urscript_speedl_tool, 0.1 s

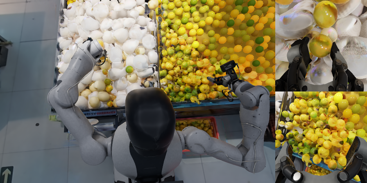R 452 850 375, -36 57 74, 90 -2 44, 121. L -259 984 563, -3 93 37, 82 -19 54, 42. Camera 1172, -1 96 29, 100 1 0

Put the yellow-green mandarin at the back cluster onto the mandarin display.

speedl(in_tool([0.000, 0.000, 0.000, 0.00, 0.00, 0.00]), a=5) # right
rq_move(0) # right
speedl(in_tool([-0.004, -0.002, 0.013, 0.00, 0.00, 0.00]), a=5) # left
rq_move(202) # left
